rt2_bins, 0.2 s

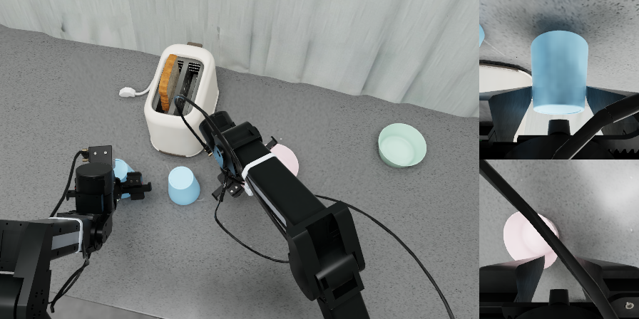R 437 -16 90, 23 -19 -96, -67 68 -29, 39. L 406 278 86, 70 10 -71, -16 99 -3, 61. Camera 64 -4 991, 41 2 -91, 9 -100 2

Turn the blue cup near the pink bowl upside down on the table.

0 129 127 124 125 128 128 135 128 127 123 130 127 128 193
